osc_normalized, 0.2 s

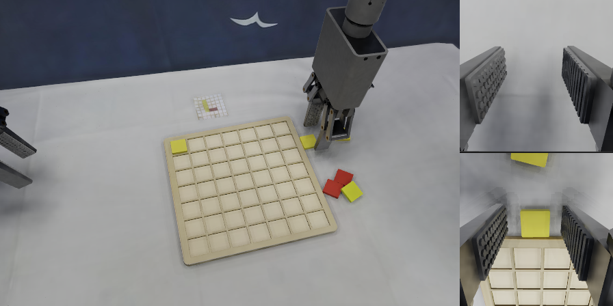R 555 -134 26, 0 7 -100, -100 -9 0, 41. L 516 304 88, 0 -37 -93, -100 -5 2, 41. Camera 186 62 519, 58 -8 -81, -15 -99 -1

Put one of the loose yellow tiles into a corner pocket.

[0.007, -0.012, -0.036, 0.000, 0.000, 0.000, -0.16, 0.000, 0.000, 0.000, 0.000, 0.000, 0.000, -0.08]
